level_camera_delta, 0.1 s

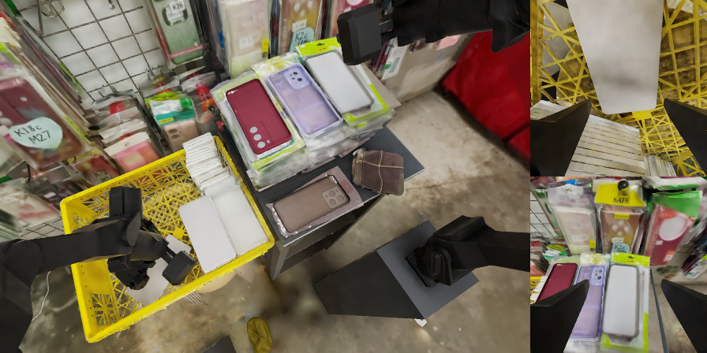R 157 266 392, -36 63 68, 88 -1 47, 86. L -227 656 135, 13 98 15, -79 1 61, 86. Camera 752, 0 89 45, 100 0 0

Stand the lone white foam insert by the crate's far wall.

R500500500500500500500 L500504500500500500501
